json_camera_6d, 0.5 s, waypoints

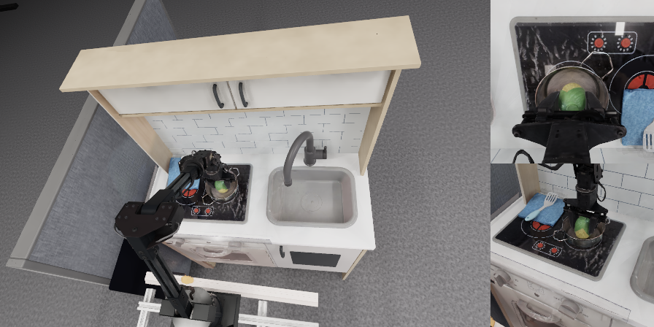R -72 60 835, 20 48 86, -97 0 22, 35. Camera 764, -19 -49 -85
{"arm": {"position": [-0.072, 0.060, 0.835], "rotation": [-0.110, 0.878, -0.466, -0.974, -0.003, 0.224], "gripper": 0.035}}

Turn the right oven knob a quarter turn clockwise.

{"arm": {"position": [-0.076, 0.054, 0.824], "rotation": [-0.110, 0.875, -0.471, -0.974, -0.001, 0.226], "gripper": 0.052}}
